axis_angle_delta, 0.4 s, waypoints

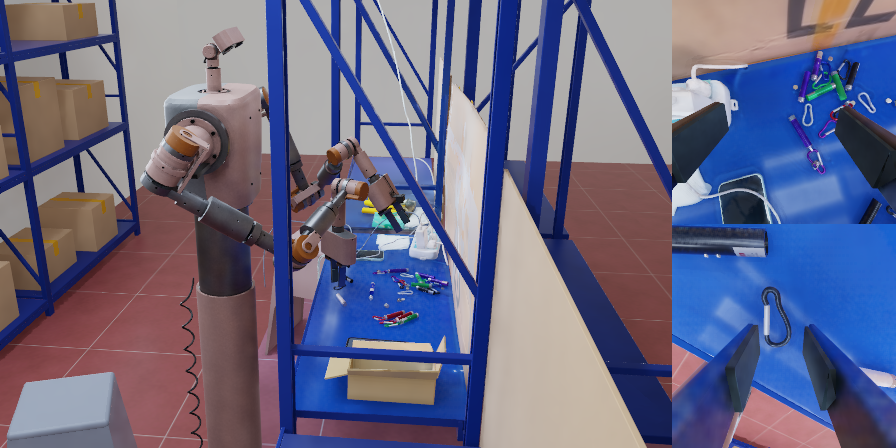R 337 21 29, 0 0 -100, 64 -77 0, 29. L 519 192 154, 55 -16 -82, -27 -96 1, 78. Camera 518 -1777 867, -10 93 -34, 99 10 0

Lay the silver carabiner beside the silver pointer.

right position: 0.0 0.1 1.5; rotation: 0.92 0.24 0.32 0.3; gripper: 2.9
left rotation: -0.03 0.62 -0.79 0.1; gripper: 7.8
